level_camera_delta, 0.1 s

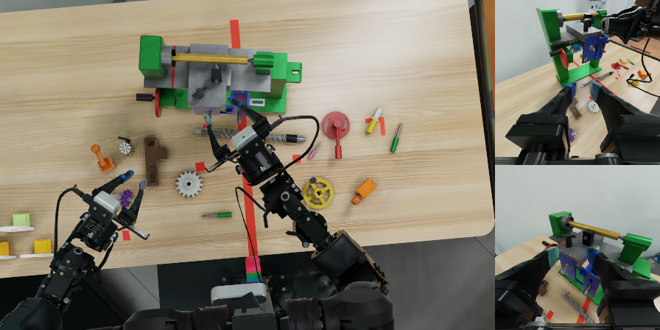R -53 1199 204, -58 6 81, 81 0 58, 46. L -212 1244 78, 53 28 80, 83 0 -55, 23. Camera 1470, 0 100 8, 100 0 0

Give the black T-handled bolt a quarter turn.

R493498503501500501501 L494501496501497499501
